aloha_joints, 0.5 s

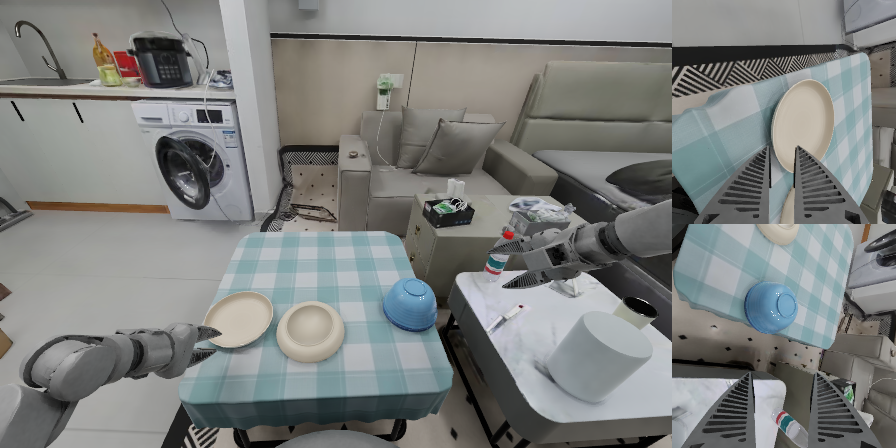R joints -75 -78 26 -106 -9 9 55, 548 -401 261, 58 21 -79, 74 27 62, 78. L joints 74 18 -23 -119 -122 27 63, 460 320 79, 61 -20 -77, 74 -21 64, 32. Base. Camera 44 21 713, 84 -1 -55, -1 -100 2
[1.290, 0.309, -0.409, -2.078, -2.130, 0.469, 1.099, 0.26, -1.305, -1.369, 0.451, -1.852, -0.164, 0.156, 0.968, 0.65, 0.000, 0.000, 0.000]

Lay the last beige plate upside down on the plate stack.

[1.296, 0.411, -0.351, -2.058, -2.162, 0.382, 1.098, 0.26, -1.305, -1.369, 0.451, -1.852, -0.164, 0.156, 0.968, 0.67, 0.000, 0.000, 0.000]
